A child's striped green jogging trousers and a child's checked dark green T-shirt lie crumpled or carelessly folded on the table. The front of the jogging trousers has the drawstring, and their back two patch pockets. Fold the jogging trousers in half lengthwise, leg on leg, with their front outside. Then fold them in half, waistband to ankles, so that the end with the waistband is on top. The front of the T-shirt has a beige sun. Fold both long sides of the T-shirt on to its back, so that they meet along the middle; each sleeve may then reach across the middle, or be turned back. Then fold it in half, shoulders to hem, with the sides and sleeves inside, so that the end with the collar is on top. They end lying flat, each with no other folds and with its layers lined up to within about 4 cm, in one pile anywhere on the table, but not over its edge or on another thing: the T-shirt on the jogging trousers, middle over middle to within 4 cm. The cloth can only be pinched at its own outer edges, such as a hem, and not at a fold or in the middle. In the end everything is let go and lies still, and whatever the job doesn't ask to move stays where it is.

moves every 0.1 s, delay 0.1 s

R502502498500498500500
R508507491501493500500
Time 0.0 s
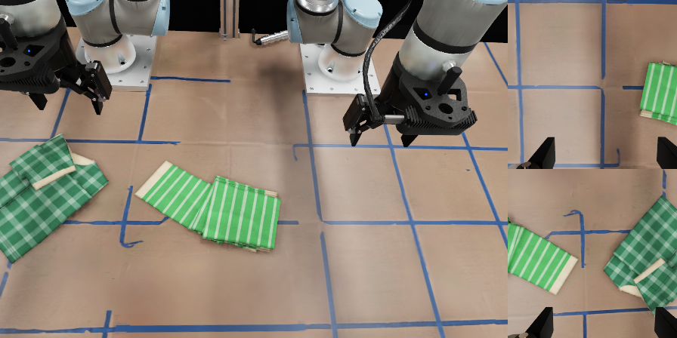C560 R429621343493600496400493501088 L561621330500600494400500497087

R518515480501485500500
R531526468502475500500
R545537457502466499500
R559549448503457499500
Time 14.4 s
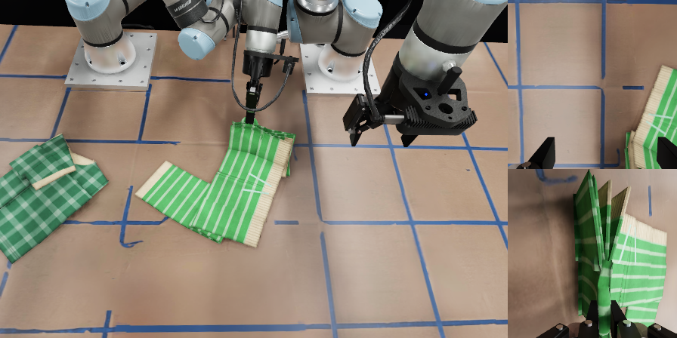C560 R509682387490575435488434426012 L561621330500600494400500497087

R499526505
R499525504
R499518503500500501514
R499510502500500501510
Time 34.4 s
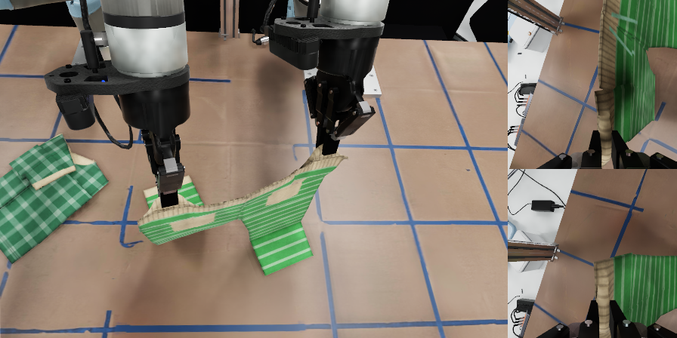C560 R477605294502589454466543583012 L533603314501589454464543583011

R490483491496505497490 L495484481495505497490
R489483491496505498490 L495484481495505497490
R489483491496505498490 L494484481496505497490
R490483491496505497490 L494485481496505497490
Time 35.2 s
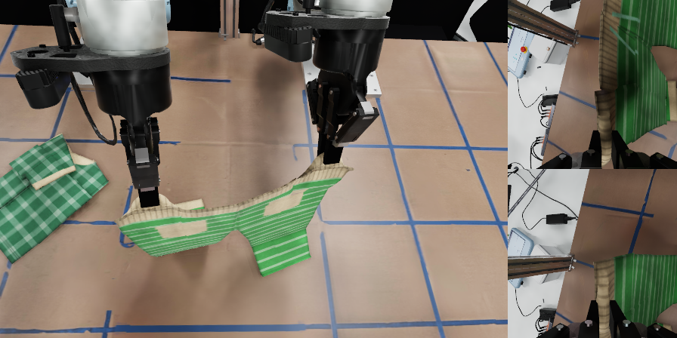C560 R473597290502586448474550583012 L531596306501586448473550582011

R490483492496505497490 L494485481496505497490
R490483491496504497490 L494485481496505496490
R490483491496504497490 L494485481496505496490
R490483491496504497490 L493485481495505496490
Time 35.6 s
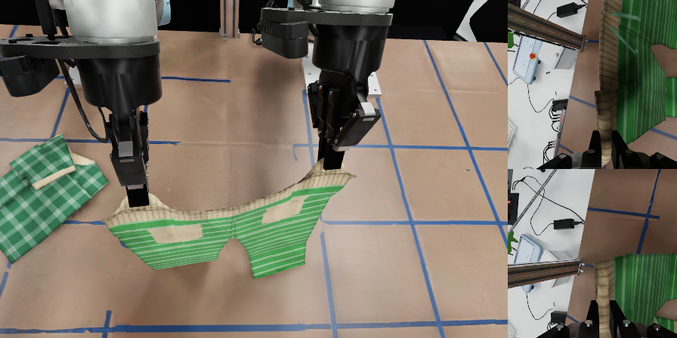C560 R471594289502584445478554582012 L529592301501584445477553581011

R490483491495504497490 L493485481495504497490
R490483491495505497490 L493485480495504497490
R490483491495505497490 L493485481496504497490
R490483491496505497490 L493485481496504497490
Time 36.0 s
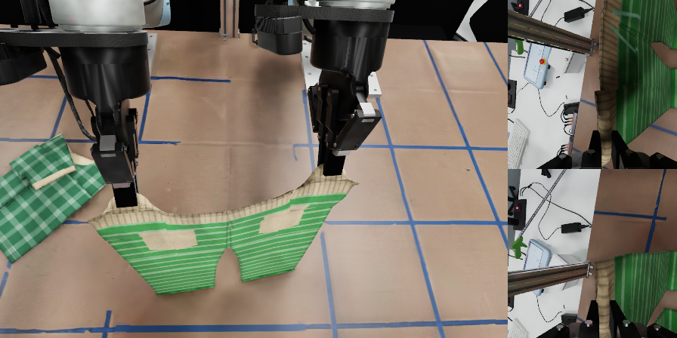C560 R469589286502581442483558580012 L528588296502581442482558580011

R490483490496504497490 L493485481496504497490
R490484490496504497490 L493485481496504496490
R490484490496504497490 L493486481496504496490
R491484490496504497490 L493486480496504496490
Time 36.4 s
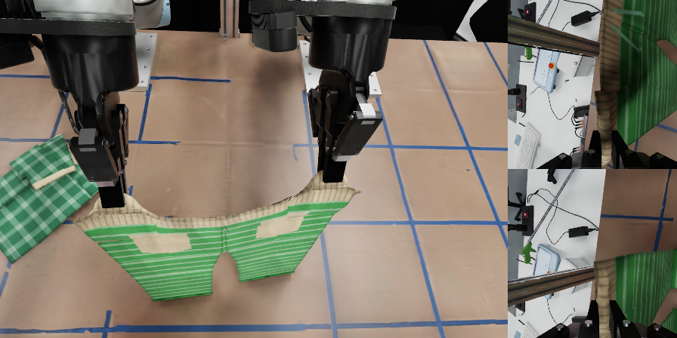C560 R467585284502579439487560579012 L526584292502579439487561578011

R491483490496504497490 L492486480496504497490
R491484490496504497490 L492486481496504497490
R491484489495503498490 L492485481496503497490
R491484488495503498490 L492485481496503497490
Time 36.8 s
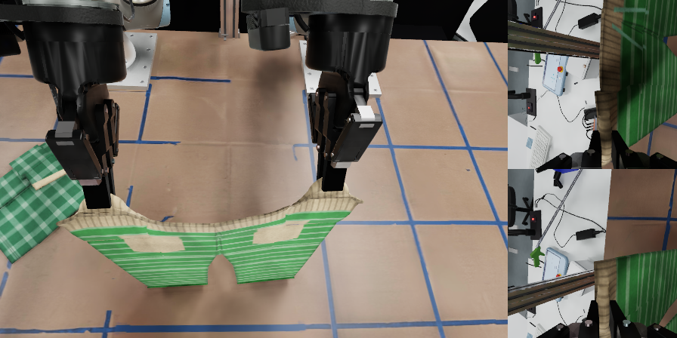C560 R465581282502577436491563577012 L525580287502577436491564577011

R490484487495502498490 L492485481496503498490
R490484487496502498490 L492485482496502498490
R490485486496502498490 L492485482495502498490
R490485486496502498490 L492485482495502498490
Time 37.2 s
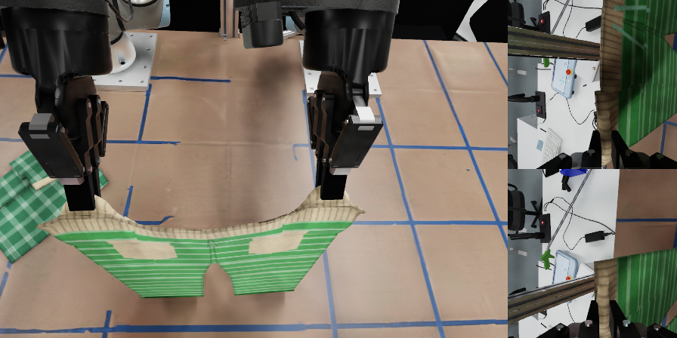C560 R463577280502575434493566575012 L523577284502575434493566575011

R491485486496502498490 L491485482495502498490
R492489489497502499490 L493488486497502498490
R492489488497502499490 L493488486497502498490
R492488487497501499490 L493488485497501499490
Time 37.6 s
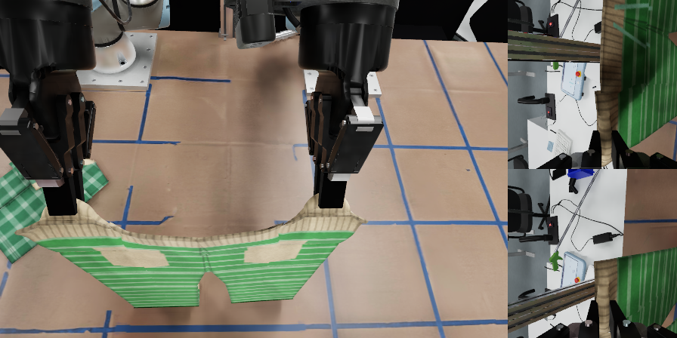C560 R461573277502572431496569572012 L521573279502572431496569572011

R491487486496501499490 L492487484496501499490
R491485485496501499490 L491486483496501499490
R491485484496501499490 L491486483496501499490
R492487486496501499490 L492487485496501499490
